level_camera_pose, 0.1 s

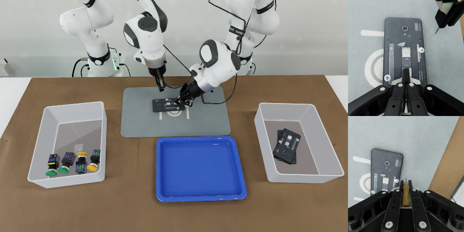R -46 781 721, 10 99 4, -29 -1 96, 11. L 34 827 677, -62 79 4, -7 -11 99, 0. Camera 853, 2 81 58, 100 -2 0
R489695430510599504471499596011 L508707419438579504493489599000

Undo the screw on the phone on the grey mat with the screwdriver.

R490698427503600504484497599000
